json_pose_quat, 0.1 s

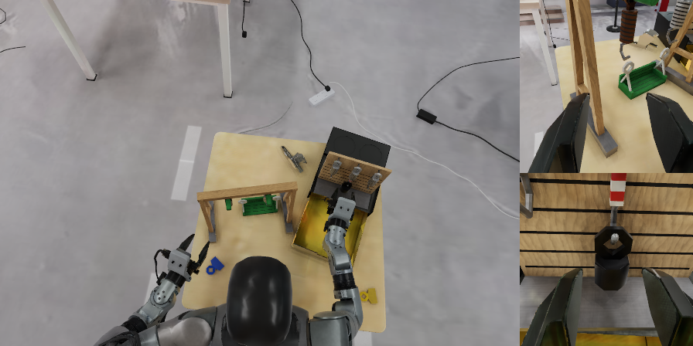R 396 -238 115, 95 -26 -17, -26 -96 1, 42. L 206 182 161, 91 -38 -18, -39 -92 1, 42. Camera 9 22 1073, 42 1 -91, 7 -100 2
{"right": {"position": [0.396, -0.238, 0.115], "rotation": [0.090, 0.757, -0.097, 0.639], "gripper": 0.042}, "left": {"position": [0.206, 0.182, 0.161], "rotation": [0.129, 0.755, -0.151, 0.626], "gripper": 0.042}}

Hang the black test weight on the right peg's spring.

{"right": {"position": [0.404, -0.241, 0.107], "rotation": [0.087, 0.759, -0.106, 0.636]}, "left": {"rotation": [0.129, 0.754, -0.150, 0.626]}}
